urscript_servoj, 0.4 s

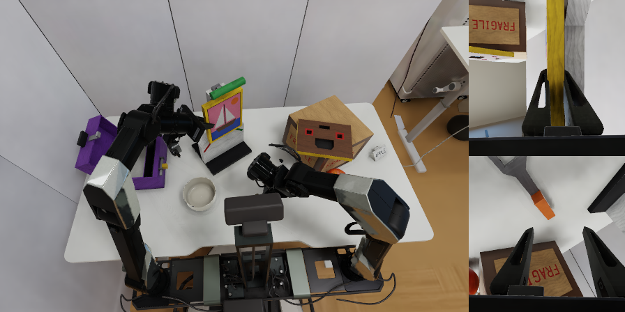R joints 54 104 -75 35 -23 -89, 271 -67 84, 54 8 -84, 54 74 41, 56. L joints -23 111 -117 50 -25 -155, 386 111 244, 42 -67 -61, 84 54 0, 16. Camera -85 49 829, 52 -1 -86, -5 -100 -2
servoj([0.9446, 1.8229, -1.3005, 0.6046, -0.3950, -1.5519]) # right
rq_move(108) # right
servoj([-0.3952, 1.9337, -2.0426, 0.8782, -0.4403, -2.6975]) # left
rq_move(213) # left

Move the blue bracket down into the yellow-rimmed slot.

servoj([0.9457, 1.8160, -1.3003, 0.6046, -0.4019, -1.5545]) # right
servoj([-0.3862, 1.9408, -2.0624, 0.9025, -0.4843, -2.7446]) # left
rq_move(255) # left
